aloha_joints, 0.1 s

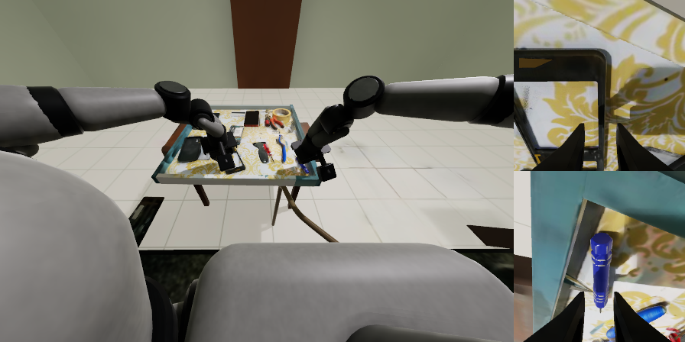R joints -79 56 -73 -118 -52 -46 -57, 444 -103 31, 37 -2 -93, -31 94 -14, 21. L joints -72 67 -67 -116 -25 -25 -72, 450 182 29, 16 7 -98, -38 93 0, 23. Torso joints 240. Base. Camera 66 58 373, 69 0 -72, 0 -100 0
[-1.261, 1.175, -1.175, -2.025, -0.436, -0.444, -1.262, 0.25, -1.380, 0.984, -1.271, -2.065, -0.904, -0.802, -0.992, 0.23, 0.240, 0.000, 0.000, 0.000]

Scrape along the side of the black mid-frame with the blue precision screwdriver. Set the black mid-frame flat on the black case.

[-1.260, 1.175, -1.176, -2.025, -0.437, -0.442, -1.260, 0.26, -1.379, 0.984, -1.272, -2.065, -0.904, -0.800, -0.992, 0.24, 0.240, 0.000, 0.000, 0.000]
